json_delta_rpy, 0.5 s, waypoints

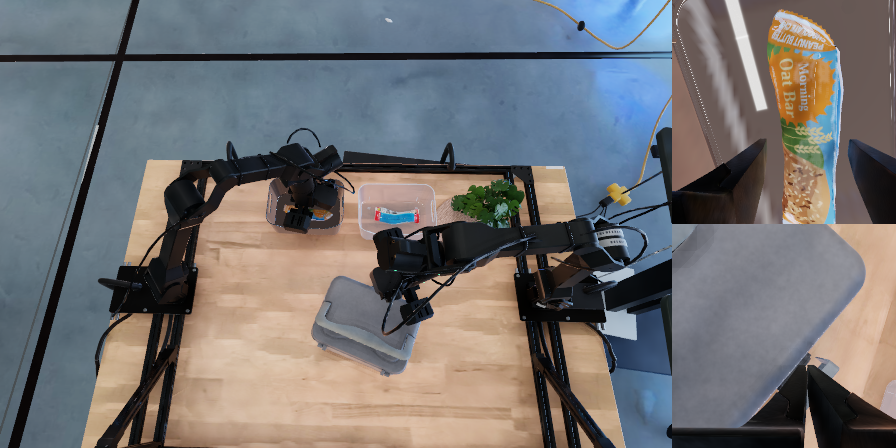R -21 -53 203, -2 43 -90, 93 34 14, 0. L 225 134 33, -3 -2 -100, -98 21 2, 43. Camera -253 37 1066, 39 2 -92, 2 -100 -1

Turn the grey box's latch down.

{"right": {"position": {"x": 2.3, "y": -1.9, "z": -27.6}, "rotation": {"roll": 1.0, "pitch": 0.6, "yaw": 0.0}}, "left": {"position": {"x": 0.1, "y": 0.1, "z": 0.5}, "grip": 0.55}}
